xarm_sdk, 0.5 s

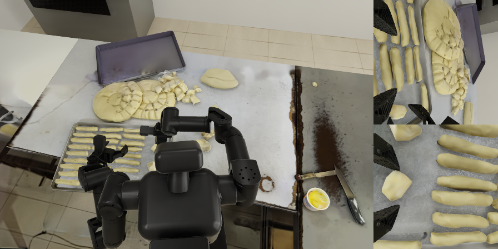R 396 152 31, 2 34 -94, 100 -4 1, 68. L 374 337 169, 78 -21 -60, -27 -96 -1, 95. Camera -200 -35 1274, 51 -1 -86, -6 -100 -3
right.set_servo_cartesian([396.5, 152.4, 31.4, 179.6, -20.0, 87.9])
right.set_gripper_position(611)
left.set_servo_cartesian([373.9, 336.9, 168.7, -179.0, -53.4, -16.5])
left.set_gripper_position(850)

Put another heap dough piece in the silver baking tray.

right.set_servo_cartesian([395.4, 146.3, 60.3, 179.7, -20.1, 87.9])
right.set_gripper_position(619)
